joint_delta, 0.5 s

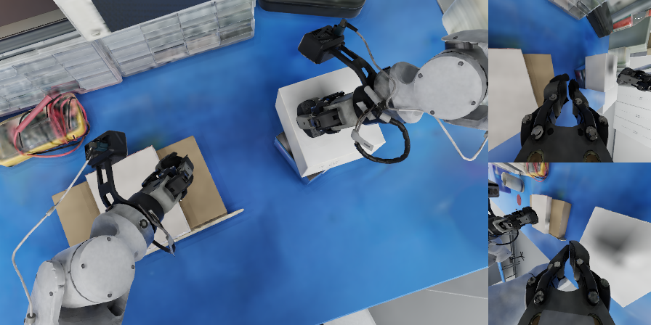R joints -128 51 102 -109 59 -18 16, 410 -152 190, 22 66 -72, 33 -74 -58, 0. L joints 79 -68 -65 -120 28 35 -50, 407 44 155, 54 -58 -61, -4 -74 67, 0. Camera 230 0 887, 20 -6 -98, -30 -95 0

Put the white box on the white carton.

R589397401490395485489500 L413449591556552481477500
